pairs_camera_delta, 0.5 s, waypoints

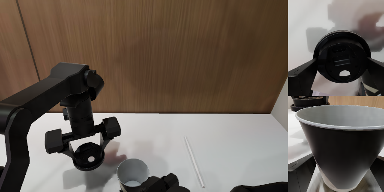R -29 252 550, -62 -23 75, 78 -31 55, 70. L -159 160 559, -3 84 54, 93 -19 33, 70. Camera 541, 4 -84 -53

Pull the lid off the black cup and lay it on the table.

R: rotation rx=+0.0 ry=+0.1 rz=+0.0 grip=-2 | L: position x=-60 y=+21 z=+42 rotation rx=+0.0 ry=-0.7 rz=+0.2 grip=-3
